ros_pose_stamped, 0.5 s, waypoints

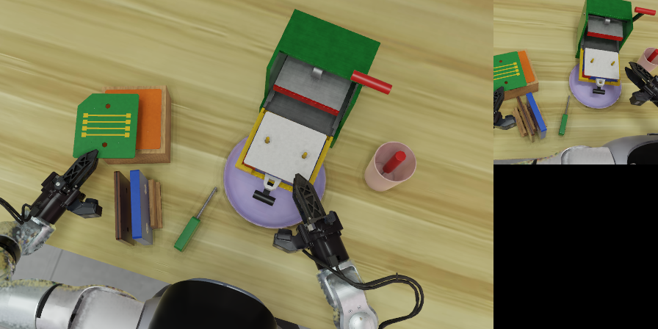R 266 -39 215, 77 64 0, 0 0 -100, 25. L 225 311 126, 95 -32 1, 0 1 100, 3. Camera 73 -18 978, 25 8 -97, 31 -95 0
right_pose: {position: {x: 0.2664, y: -0.0387, z: 0.2152}, orientation: {x: -0.641, y: 0.303, z: -0.300, w: 0.638}}
right_gripper: {position: 0.0250}
left_pose: {position: {x: 0.2251, y: 0.3108, z: 0.1263}, orientation: {x: 0.572, y: 0.413, z: 0.413, w: 0.577}}
left_gripper: {position: 0.0028}

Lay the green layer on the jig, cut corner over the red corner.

right_pose: {position: {x: 0.2666, y: -0.0388, z: 0.2153}, orientation: {x: -0.641, y: 0.302, z: -0.301, w: 0.638}}
right_gripper: {position: 0.0258}
left_pose: {position: {x: 0.2411, y: 0.2745, z: 0.1876}, orientation: {x: 0.591, y: 0.366, z: 0.352, w: 0.627}}
left_gripper: {position: 0.0000}
